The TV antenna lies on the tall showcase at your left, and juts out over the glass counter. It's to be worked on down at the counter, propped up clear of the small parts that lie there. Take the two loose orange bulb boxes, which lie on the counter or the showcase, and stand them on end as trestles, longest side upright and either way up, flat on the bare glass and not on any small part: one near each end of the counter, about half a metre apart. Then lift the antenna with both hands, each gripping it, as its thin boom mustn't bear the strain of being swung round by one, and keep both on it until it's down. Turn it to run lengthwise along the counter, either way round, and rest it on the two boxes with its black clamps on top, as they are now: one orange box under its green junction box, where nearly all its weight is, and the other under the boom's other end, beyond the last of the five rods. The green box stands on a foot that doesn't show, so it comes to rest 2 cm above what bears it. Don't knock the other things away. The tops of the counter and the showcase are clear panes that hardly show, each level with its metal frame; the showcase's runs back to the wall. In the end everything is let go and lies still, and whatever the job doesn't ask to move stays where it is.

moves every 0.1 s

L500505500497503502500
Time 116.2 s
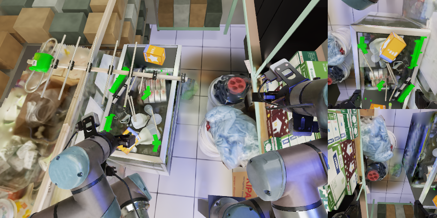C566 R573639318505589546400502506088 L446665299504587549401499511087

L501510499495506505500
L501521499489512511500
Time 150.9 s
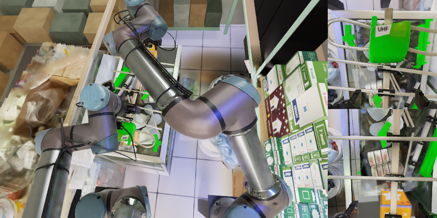C566 R465692416501599511401499517088 L445689331503596528402498518087

hold
hold
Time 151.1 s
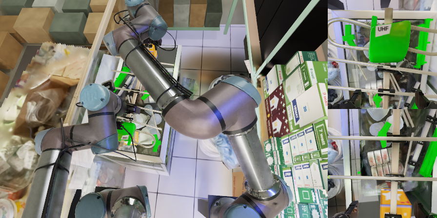C566 R465692416501599511401499517088 L445689331503596528402498518087

hold
hold
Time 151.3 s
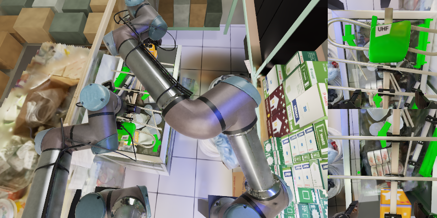C566 R465692416500599511401499517088 L445689331503596528402498518087

hold
hold
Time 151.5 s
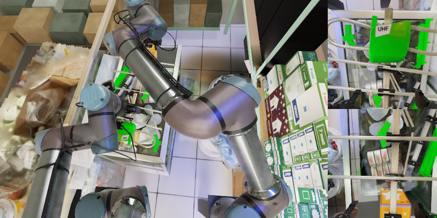C566 R465692416500599511401499517088 L445689331503596528402498518087

hold
hold
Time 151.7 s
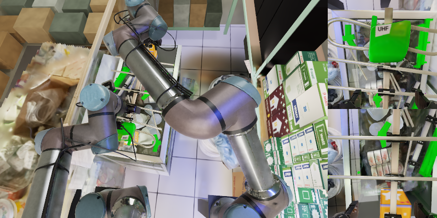C566 R465692416500599511401499517088 L445689331503596528402498518087

hold
hold
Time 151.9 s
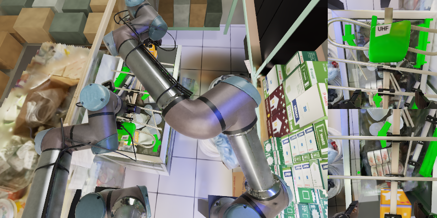C566 R465692416501599511401499517088 L445689331503596528402498518087

hold
hold
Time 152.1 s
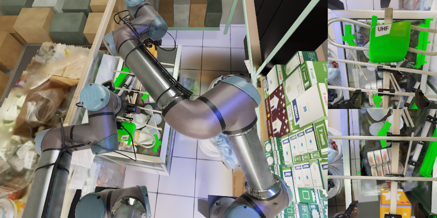C566 R465692416501599511401499517088 L445689331503596528402498518087

done
